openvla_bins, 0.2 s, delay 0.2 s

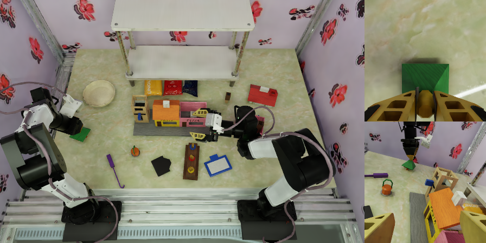R 43 10 901, -98 -13 18, 16 -98 14, 60. L -415 20 998, 12 18 98, 94 30 -17, 15. Camera 952, 0 -49 -87

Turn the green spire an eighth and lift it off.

128 128 128 128 128 128 164 128 128 128 128 128 128 0
